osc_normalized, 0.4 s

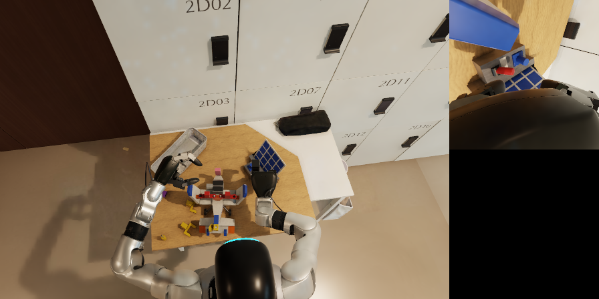R 395 -110 121, 70 6 -71, 68 24 70, 45, tips -31 56 132, -31 107 127, -56 43 54. L 331 98 297, -4 -93 -36, 86 -22 47, 36, tips 8 62 131, 5 104 133, 43 42 58. Camera -32 39 1115, 47 -3 -88, -7 -100 0

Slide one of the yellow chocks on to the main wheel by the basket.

[-0.002, -0.001, -0.001, 0.000, 0.000, 0.000, -0.04, 0.000, 0.000, 0.000, 0.000, 0.000, 0.000, 0.000, 0.000, 0.000, 0.002, 0.090, 0.008, 0.379, 0.272, -0.012, 0.09, 0.000, 0.000, 0.000, 0.000, 0.000, 0.000, 0.000, 0.000, 0.000]
